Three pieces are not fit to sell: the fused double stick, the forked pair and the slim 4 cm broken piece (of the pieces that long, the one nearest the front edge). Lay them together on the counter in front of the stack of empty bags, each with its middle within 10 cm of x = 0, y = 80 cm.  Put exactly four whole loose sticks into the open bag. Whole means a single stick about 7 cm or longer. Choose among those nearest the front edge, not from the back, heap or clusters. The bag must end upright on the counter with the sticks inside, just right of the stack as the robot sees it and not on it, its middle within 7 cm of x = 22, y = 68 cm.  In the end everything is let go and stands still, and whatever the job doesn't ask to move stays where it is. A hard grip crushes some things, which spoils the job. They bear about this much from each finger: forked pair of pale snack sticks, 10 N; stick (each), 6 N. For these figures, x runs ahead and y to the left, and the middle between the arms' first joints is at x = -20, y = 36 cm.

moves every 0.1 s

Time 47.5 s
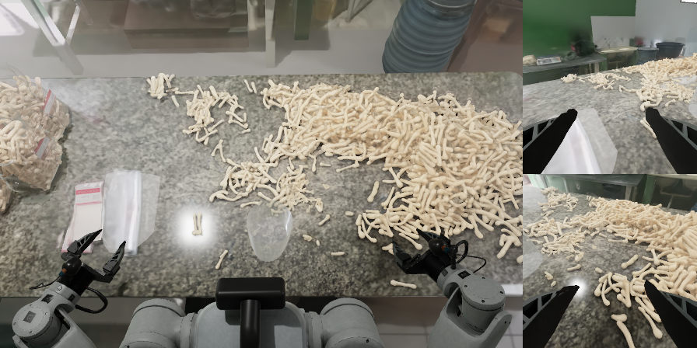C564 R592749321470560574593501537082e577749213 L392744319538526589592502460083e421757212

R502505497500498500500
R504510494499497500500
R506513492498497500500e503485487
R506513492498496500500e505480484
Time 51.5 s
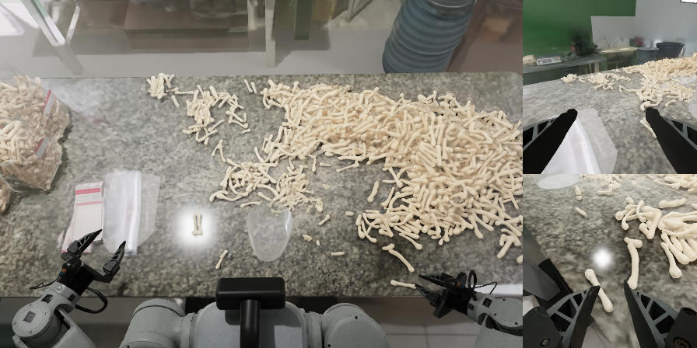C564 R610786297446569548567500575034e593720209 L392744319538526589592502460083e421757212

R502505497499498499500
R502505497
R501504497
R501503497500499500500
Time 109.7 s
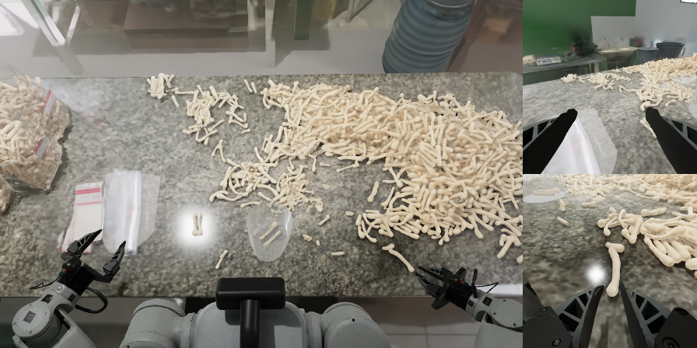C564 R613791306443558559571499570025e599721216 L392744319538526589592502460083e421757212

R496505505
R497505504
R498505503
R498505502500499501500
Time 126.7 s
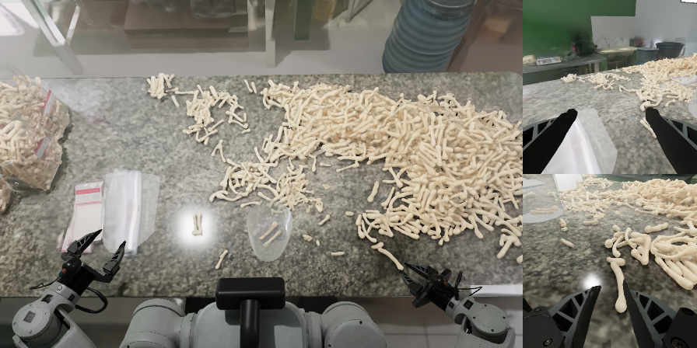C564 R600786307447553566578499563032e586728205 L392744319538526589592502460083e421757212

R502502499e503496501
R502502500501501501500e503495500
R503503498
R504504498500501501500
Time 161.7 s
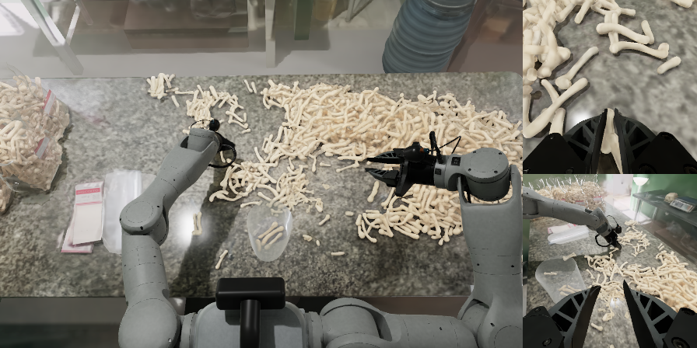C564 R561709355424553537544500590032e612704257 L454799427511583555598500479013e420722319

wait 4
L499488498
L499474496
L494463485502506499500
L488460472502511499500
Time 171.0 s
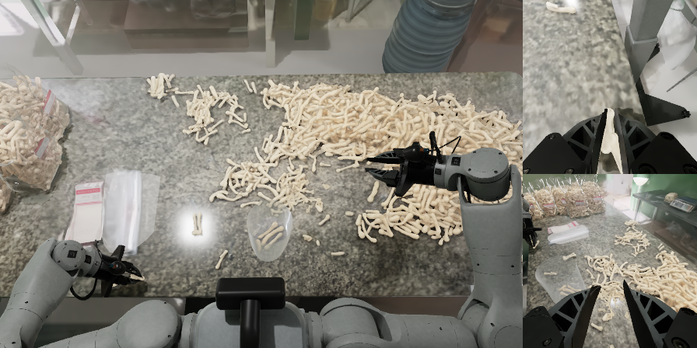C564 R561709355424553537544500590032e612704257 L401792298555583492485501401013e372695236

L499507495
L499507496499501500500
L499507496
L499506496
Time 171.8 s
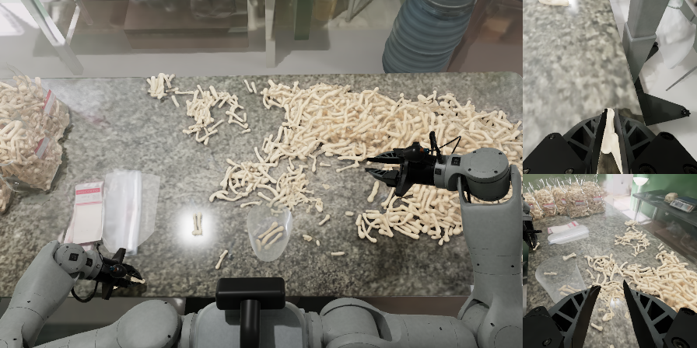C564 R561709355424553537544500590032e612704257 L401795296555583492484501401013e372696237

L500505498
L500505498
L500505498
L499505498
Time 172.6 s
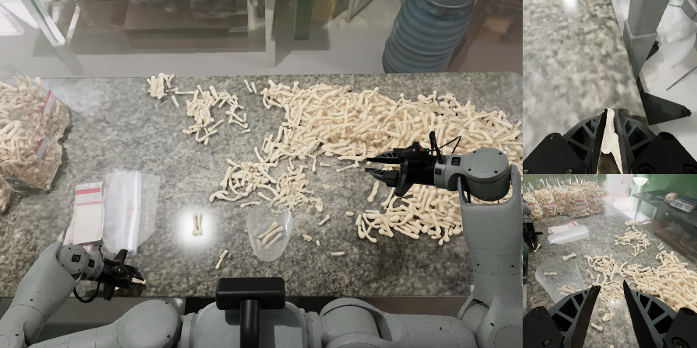C564 R561709355424553537544500590032e612704257 L401798296555583492484501401013e371697239

L500502498500501500508
L500502499500501500508
L500502499500500500505
L500501498
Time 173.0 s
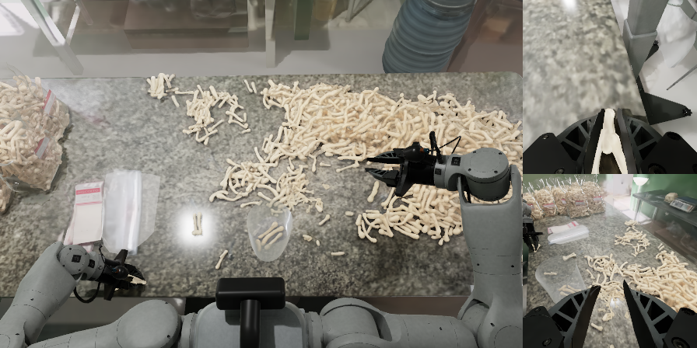C564 R561709355424553537544500590032e612704257 L401799296555583491483501401019e371697239

hold
hold
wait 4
L501486502500499500500
L502473504500497500500
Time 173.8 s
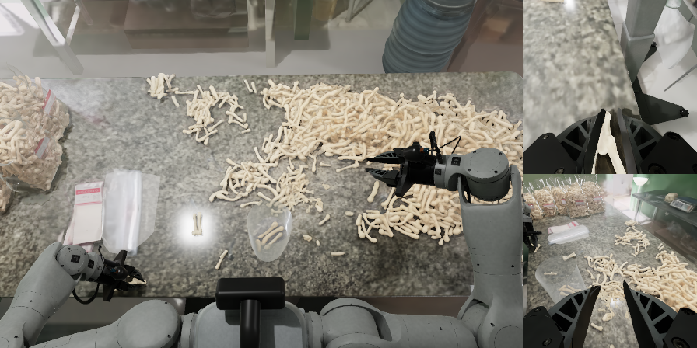C564 R561709355424553537544500590032e612704257 L401795295555583491484500401019e372696237

L508470518501490501500
L514474528501483502500
L513482523501487501500
L509489515501492500500
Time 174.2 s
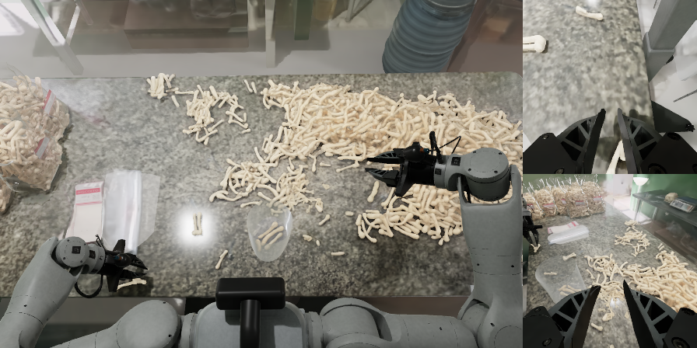C564 R561709355424553537544500590032e612704257 L406787303554584501503500400019e373694233

L507492513501493500500
L507491514501493500500
L506491514500493500500
L505493510500495500500
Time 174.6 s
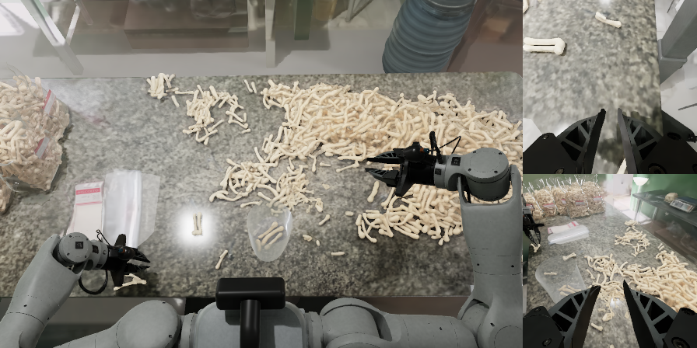C564 R561709355424553537544500590032e612704257 L408784308554584506513499401019e373694233

L506494510501495500500e500495502
L507493512501494500500e500495502
L506494510499494501500
L507493511500493500500
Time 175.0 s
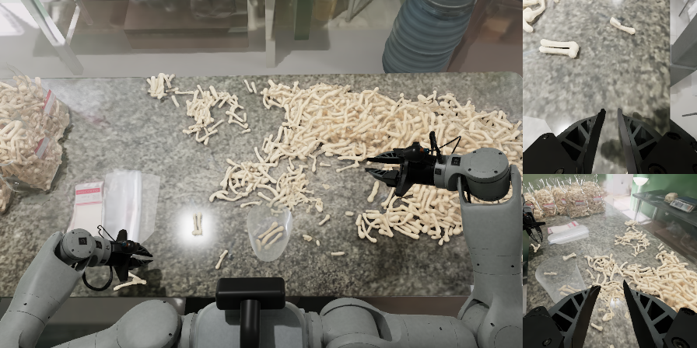C564 R561709355424553537544500590032e612704257 L410782312552585511522500402019e373693233

L508491513501493500500
L505493509500495500500
L506493510500495500522
L507493512500493500522
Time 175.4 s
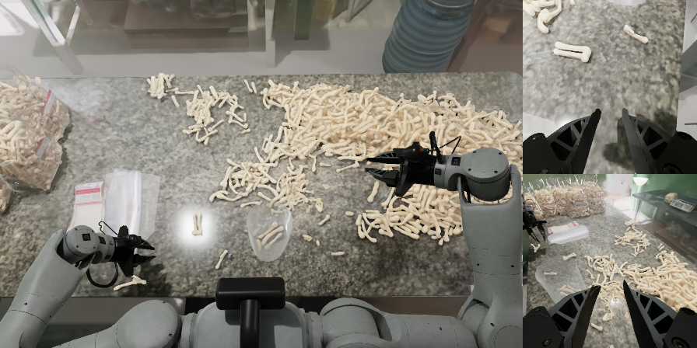C564 R561709355424553537544500590032e612704257 L412780316550585516531499405035e373693233

L509491513501493500511
L508491512501493500500
L508491512501494500500
L505494508500496500500
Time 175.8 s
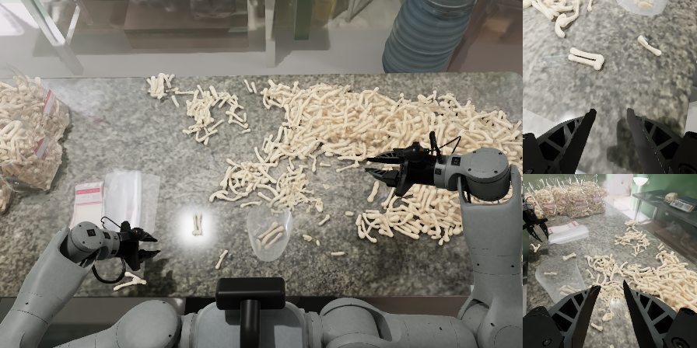C564 R561709355424553537544500590032e612704257 L415777321548585521540500409040e373694233

L506494508500496500500
L508492511500493500500
L510491513501492500500
L509491512501493500500
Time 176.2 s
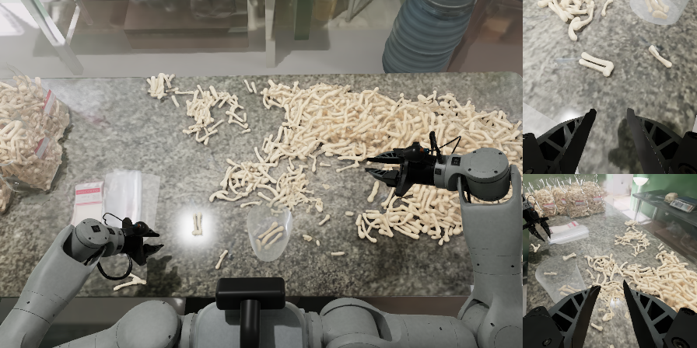C564 R561709355424553537544500590032e612704257 L417775324545586526550500413040e373694233

L508492510500494500500
L509493511500493500500
L511494512500492500500
L512495512500491500500
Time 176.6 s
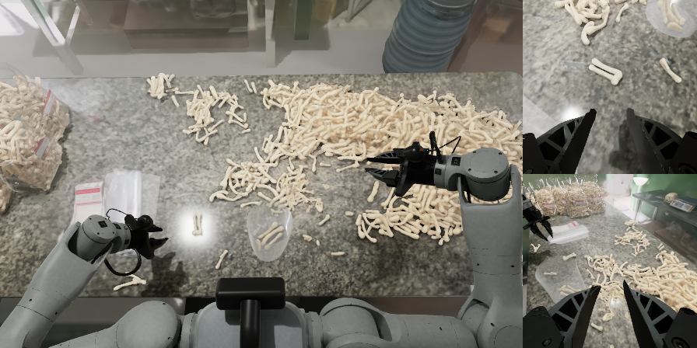C564 R561709355424553537544500590032e612704257 L420773329540586530561500420040e373696235

L511495511500492500500
L512498510500492500500
L512501510500490500500
L513502509500490500500
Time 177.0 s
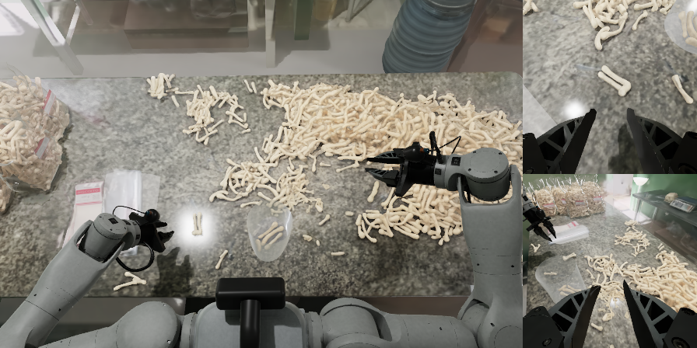C564 R561709355424553537544500590032e612704257 L423773333535587536572500431040e372697238

L511501507500493500500e498499510
L511503506499494500500e498498511
L510509504499492500500
L512510504499492500500
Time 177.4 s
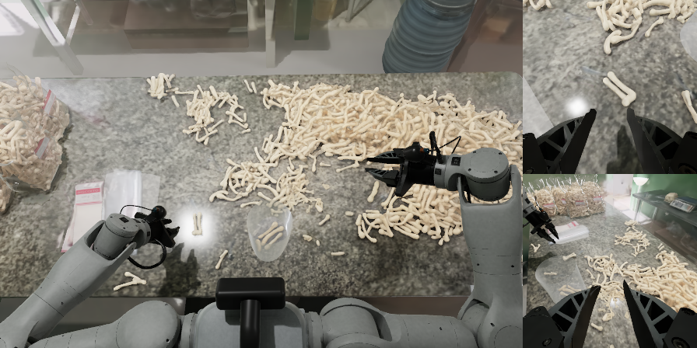C564 R561709355424553537544500590032e612704257 L426775336529587540580501440040e371698242

L512510504498492499500
L512510505499493499500
L511510505499493500500
L511510504499493500500
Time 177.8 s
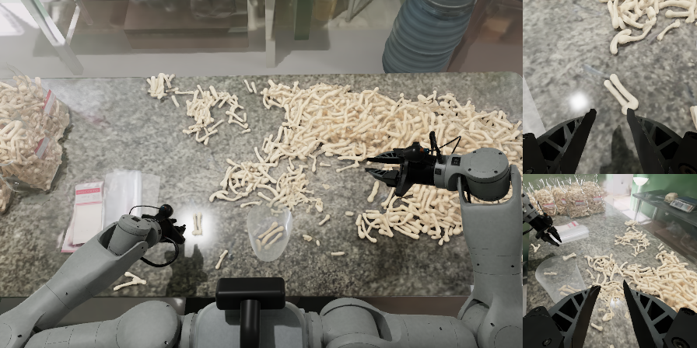C564 R561709355424553537544500590032e612704257 L429779339523587543587501451040e370700248

L512510504499493499500
L510509502499495499500
L509508502499495500500
L508508503499494500500
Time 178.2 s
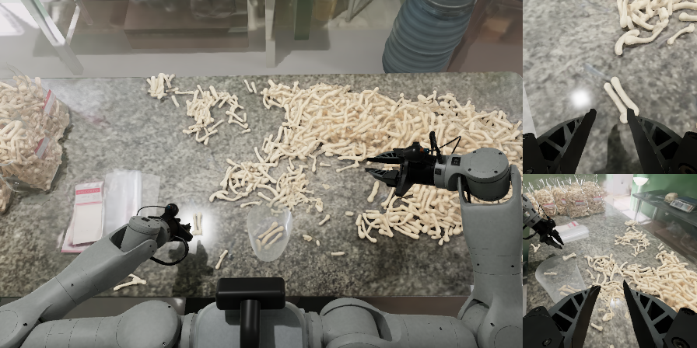C564 R561709355424553537544500590032e612704257 L432782341519588544592501461040e370702254

L510508503499495499500
L509508502499496499500
L507507502499496500500
L506507502499496500500
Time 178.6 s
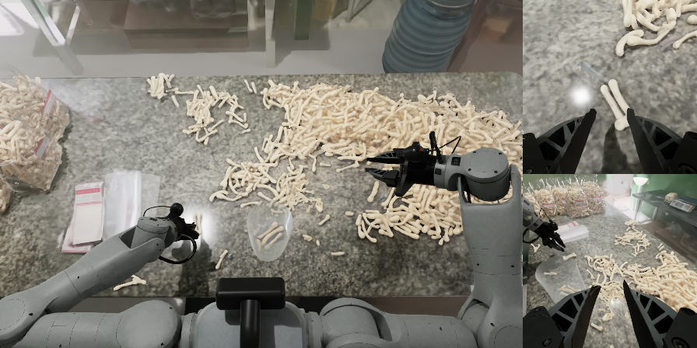C564 R561709355424553537544500590032e612704257 L434785342515588545594500467040e370704259

L506506502500497499500
L504505501500498500500
L503504501499498500500
L505504502499497499500
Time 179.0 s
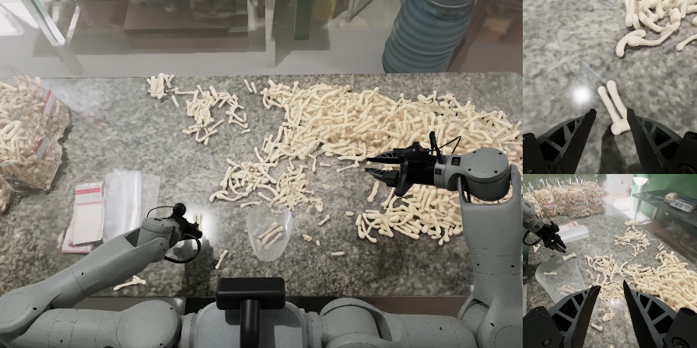C564 R561709355424553537544500590032e612704257 L436787343514588546596500471040e370706261

L504504502499497500500
L504504501499498500500
L504503502
L503504502500498499500
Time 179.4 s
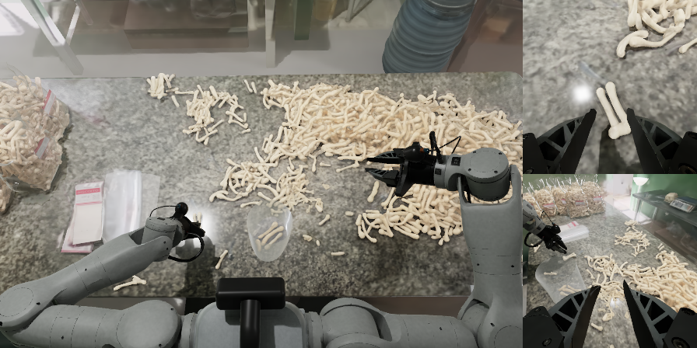C564 R561709355424553537544500590032e612704257 L437788344512588546597500474040e371707264

L503504502500497500500
L503504501
L504503501499498499500
L503504501
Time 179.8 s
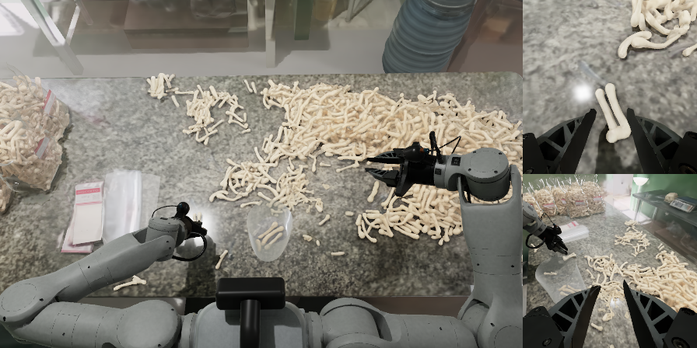C564 R561709355424553537544500590032e612704257 L437789344511588546598500478040e371708266

L503504501499498500500
L503504502
L504503502500498500500
L502502501
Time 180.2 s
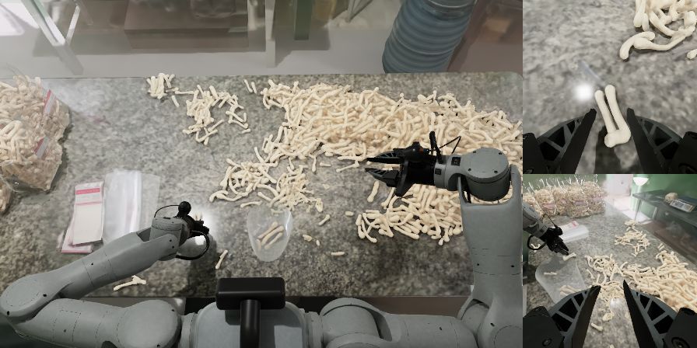C564 R561709355424553537544500590032e612704257 L438790345509588546598500481040e372709268

L503502499
L502501500
hold
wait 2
L501502500500493499493
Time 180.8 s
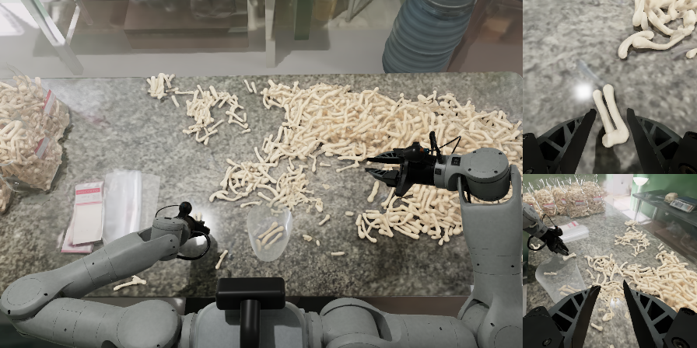C564 R561709355424553537544500590032e612704257 L438791345508588547599500484039e372710270

L500505501500487499493
L503507499499487500500
L504508499499488500500
L504506499499492499500
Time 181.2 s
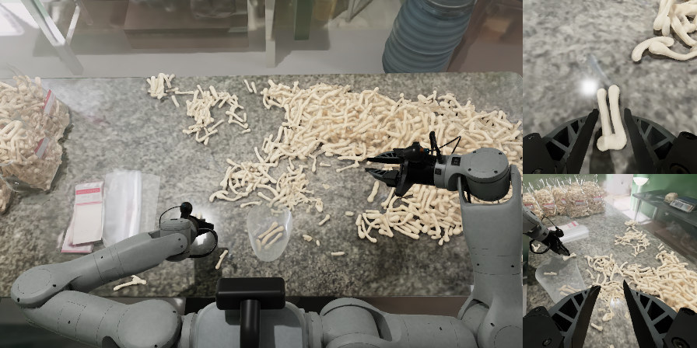C564 R561709355424553537544500590032e612704257 L438793345499588547600499502035e374713275

L502506499499495500500
L500505500500495500500
L502505499500496500500
L501505499500496500500
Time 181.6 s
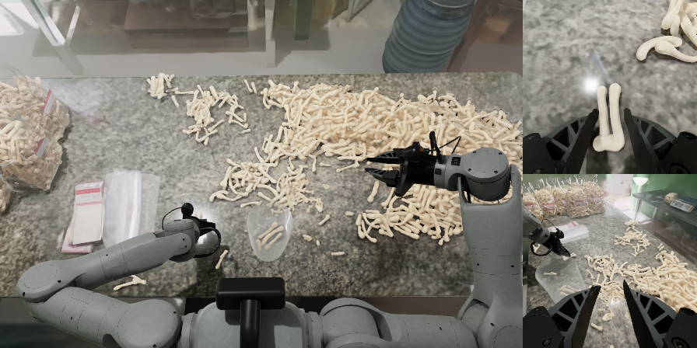C564 R561709355424553537544500590032e612704257 L439795346496588547600499510035e375715277

L501505500500496500500
L500505499499497500500
L501504499
L500503500
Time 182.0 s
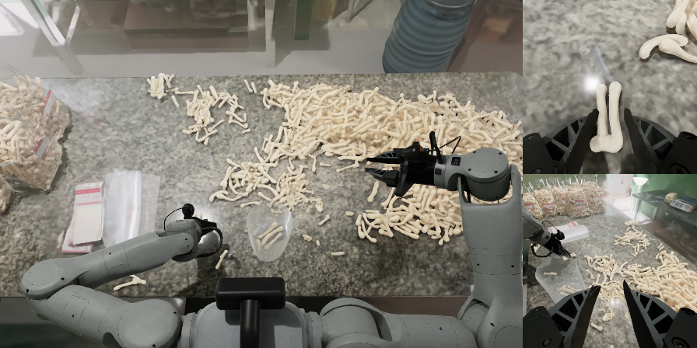C564 R561709355424553537544500590032e612704257 L439796345494589546599499513035e376716279

L500504500
L500504500
L501504500500499500500
L501504500
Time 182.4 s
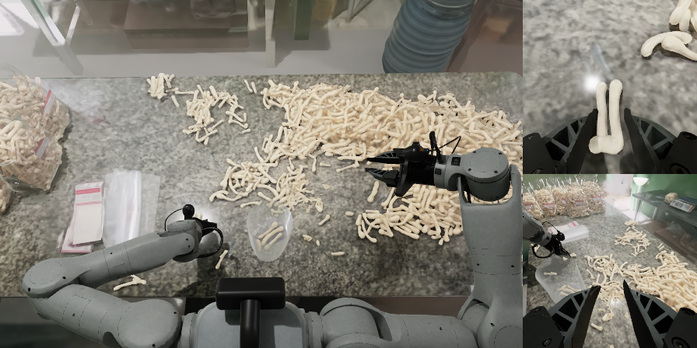C564 R561709355424553537544500590032e612704257 L439798345494589546599499514035e376716279

L500505500
L499505500
L500503500501500500489
L501501501501500500489
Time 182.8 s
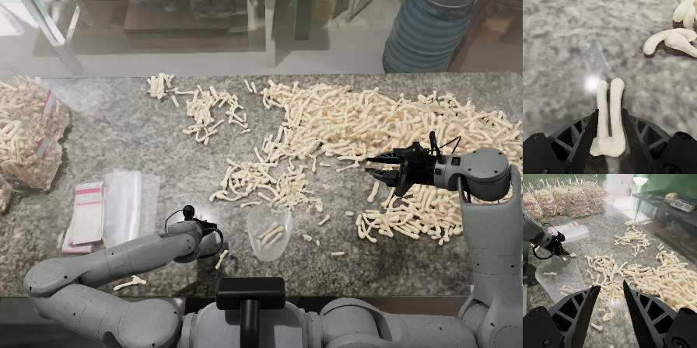C564 R561709355424553537544500590032e612704257 L438799345494588546599500514028e376717279

L501500500500500500495
hold
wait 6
L501489500500503500500
L501479500500505500500
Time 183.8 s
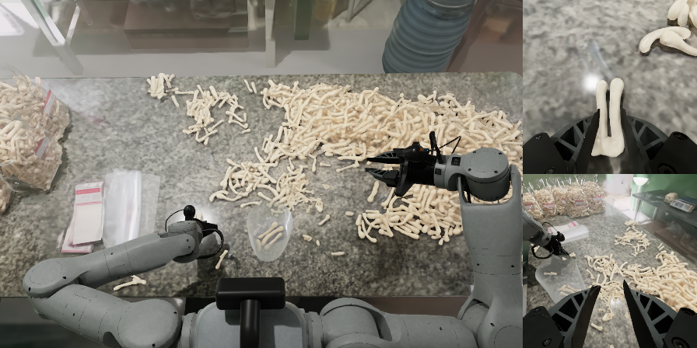C564 R561709355424553537544500590032e612704257 L439797345495589546599500511026e376716278

L497478502501510500500
L495483501501515500500
L483481497501516500500
L474478494501516500500
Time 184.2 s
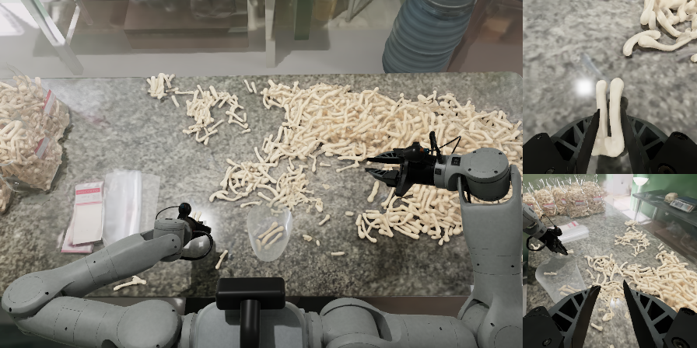C564 R561709355424553537544500590032e612704257 L437790343507589545599498487026e372709267

L466476492502515501500
L465475491502515501500
L464475490501514501500
L463475490501514501500
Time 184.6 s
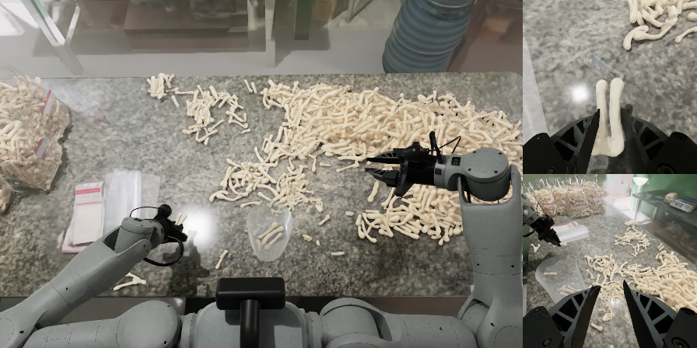C564 R561709355424553537544500590032e612704257 L426780338519589542592498462026e370699247

L462476491501514501500
L462476491501514502500e507477469
L463476490501515502500e508475476
L463481486499515502500
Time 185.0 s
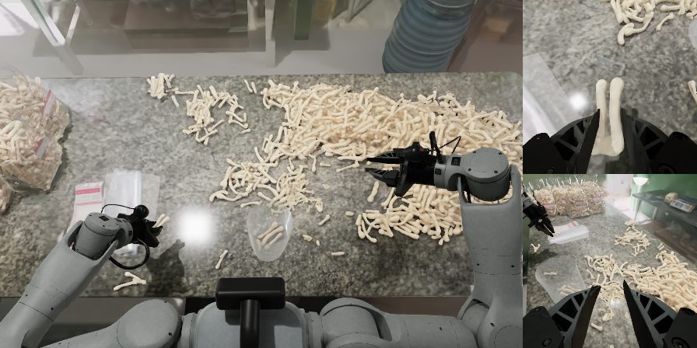C564 R561709355424553537544500590032e612704257 L413770333530588537580499440026e373692235

L467483489499512502500
L472485492500510501500
L484492495500505501500
L491499498
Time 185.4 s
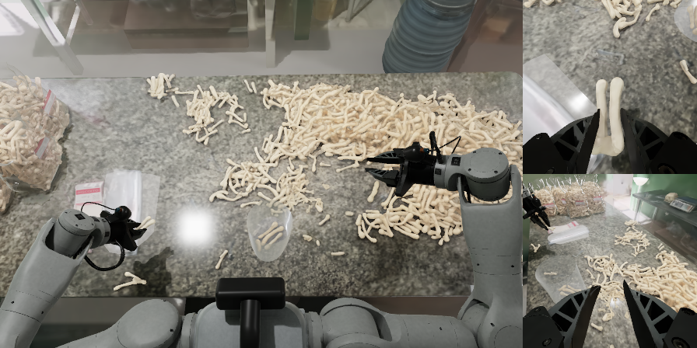C564 R561709355424553537544500590032e612704257 L405765331533588534572499431026e375688232

L498501499
L498501499
L498500499
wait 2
L495503496500501500500
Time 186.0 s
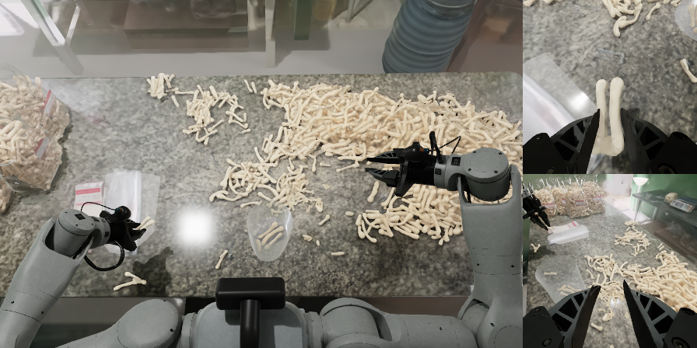C564 R561709355424553537544500590032e612704257 L405765330533588533572500430026e375688232

L492506493
L489509491500501500500
L489508491500502500500
L492506493
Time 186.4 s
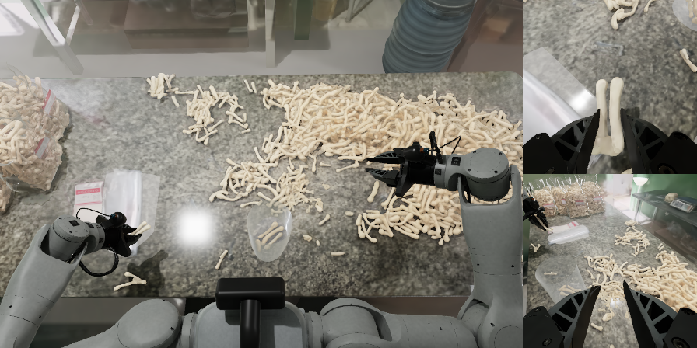C564 R561709355424553537544500590032e612704257 L401768327534588533570500429026e376687230

L493506494499501500500
L491507493500502500500
L489508491
L489508490499501500500
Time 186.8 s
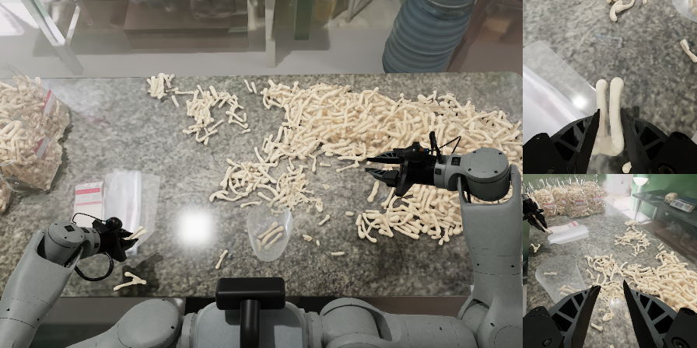C564 R561709355424553537544500590032e612704257 L398770324534588532568500427026e376686229

L490508491499502500500
L490508492500502500500
L490508491500502500500
L493505494
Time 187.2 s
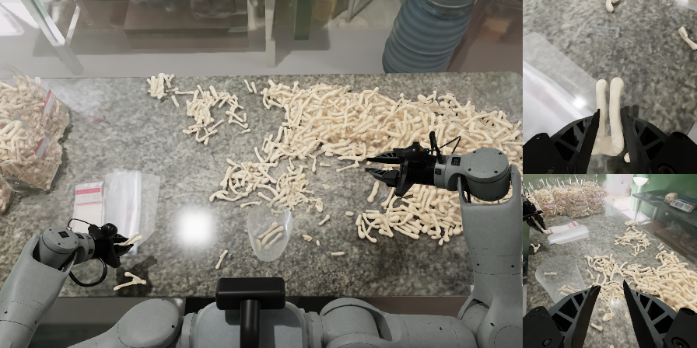C564 R561709355424553537544500590032e612704257 L394773321535588531566500425026e377685228

L493505494
L491506493500502500500
L489508491
L489508491500502500500
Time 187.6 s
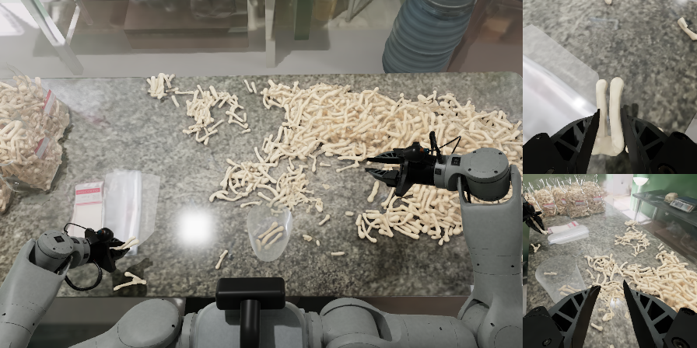C564 R561709355424553537544500590032e612704257 L391776319536588530564500423026e377684228

L490508491
L489508491499501500500
L490508491499502500500
L493506494
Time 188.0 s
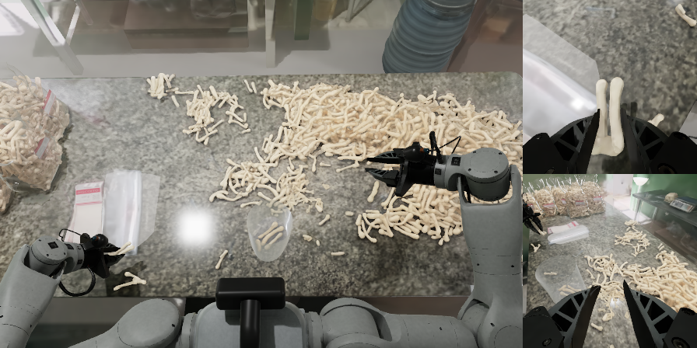C564 R561709355424553537544500590032e612704257 L387779315537588529562500422026e377684227

L493506494500502500500
L492507492
L490509491500502500500
L490508491
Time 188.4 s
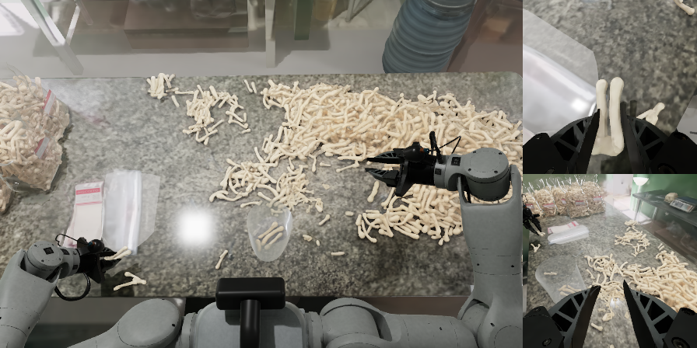C564 R561709355424553537544500590032e612704257 L383781312538588528560500420026e377684228

L490508491499501500500e500496504
L491508491499502500500e499496505
L490508492500502500500
L493506494
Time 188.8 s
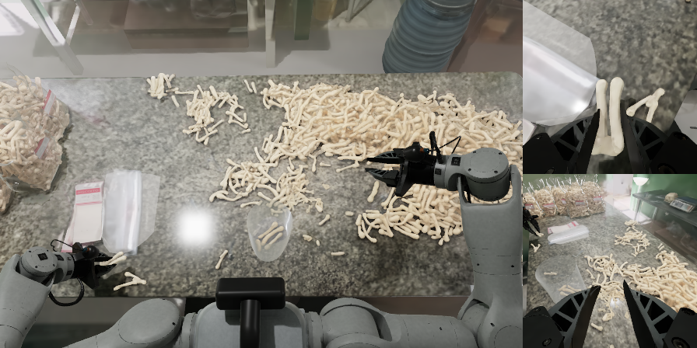C564 R561709355424553537544500590032e612704257 L379784309538588527558500418026e377683229

L494507494499501500500
L493508493500502500500
L491508492500503500500
L490508491
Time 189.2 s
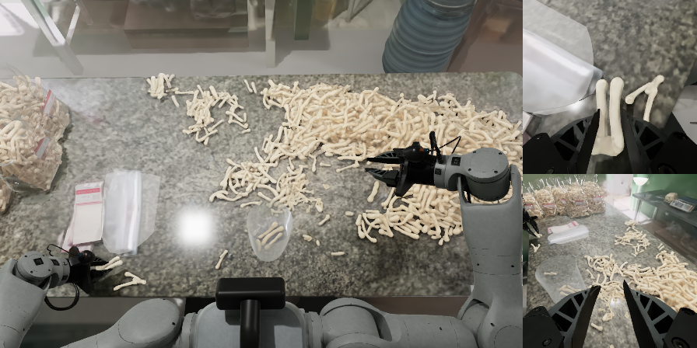C564 R561709355424553537544500590032e612704257 L376787306538589526555501417026e377683229

L491508492500502499500
L492509492
L492508493499502500500
L494506495
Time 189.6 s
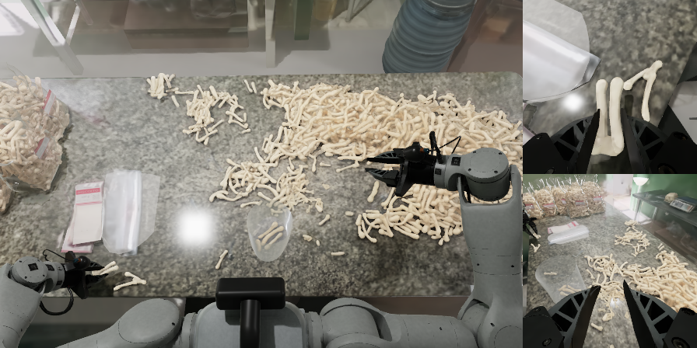C564 R561709355424553537544500590032e612704257 L372789303539588525553500415026e376684231

L496507496
L498508496
L498509497500501500500
L498508498
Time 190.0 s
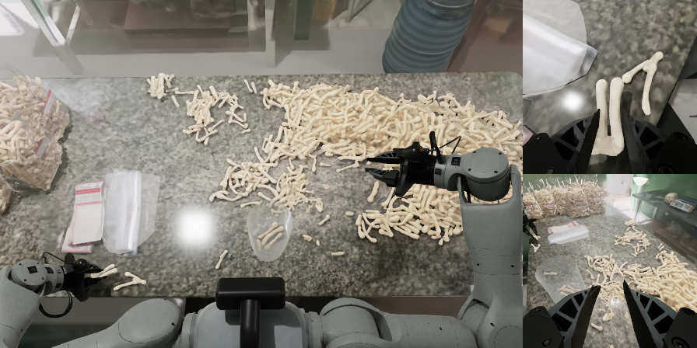C564 R561709355424553537544500590032e612704257 L371792301540589524552500415026e376685232

L498507498
L498506498500501500500
L499506499
L499506499
